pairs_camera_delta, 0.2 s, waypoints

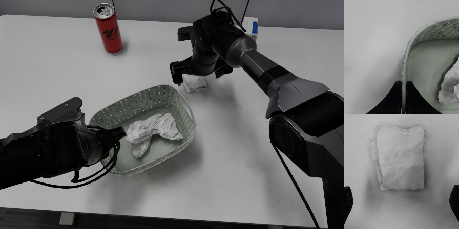R 69 -101 742, -5 28 96, 97 -20 10, 99. L -155 70 586, -3 11 99, 89 -46 8, 3. Camera 678, 0 -45 -89

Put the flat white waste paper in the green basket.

R: position x=+1 y=-10 z=-1 rotation rx=+1.5 ry=-0.5 rz=-0.3 grip=+1 | L: grip=-3
